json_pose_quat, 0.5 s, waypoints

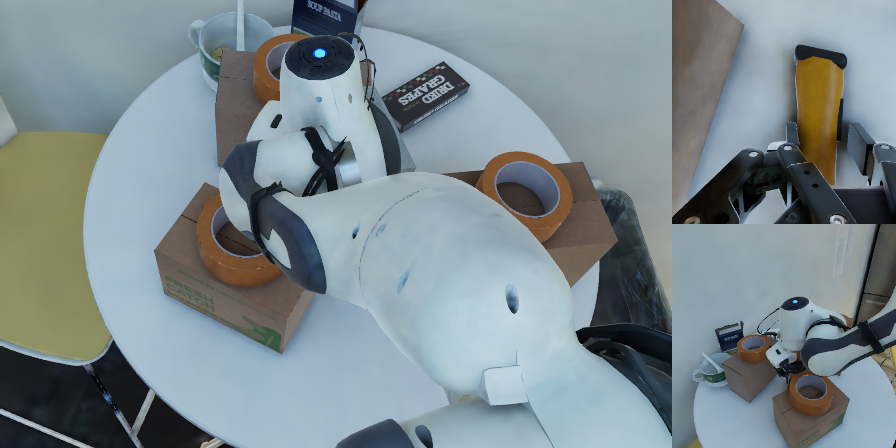R 643 68 13, 7 -12 -99, -96 -29 -3, 41. Camera 152 183 824, 50 -14 -85, -7 -99 12
{"arm": {"position": [0.643, 0.068, 0.013], "rotation": [0.028, 0.800, -0.596, 0.067], "gripper": 0.041}}

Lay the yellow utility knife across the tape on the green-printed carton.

{"arm": {"position": [0.644, 0.069, 0.014], "rotation": [0.021, 0.801, -0.594, 0.071], "gripper": 0.000}}
